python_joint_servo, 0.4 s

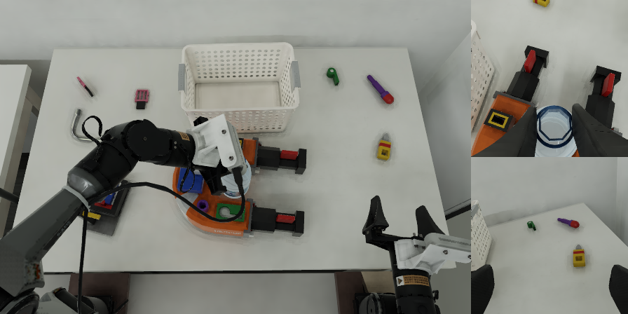R joints -5 1 0 -4 15 18, 181 -313 164, 97 -11 -20, -16 -96 -23, 88. L joints -32 87 -67 -46 48 67, 266 -6 211, 16 -70 -69, -97 -23 1, 27. Camera 2 5 856, 39 -1 -92, -1 -100 1
right.servo_j([-0.080, 0.009, 0.001, -0.073, 0.270, 0.309])
right.gripper.move(0.088)
left.servo_j([-0.566, 1.517, -1.177, -0.803, 0.844, 1.162])
left.gripper.move(0.027)

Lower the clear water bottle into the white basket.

left.servo_j([-0.547, 1.475, -1.303, -0.741, 0.912, 1.035])
left.gripper.move(0.011)
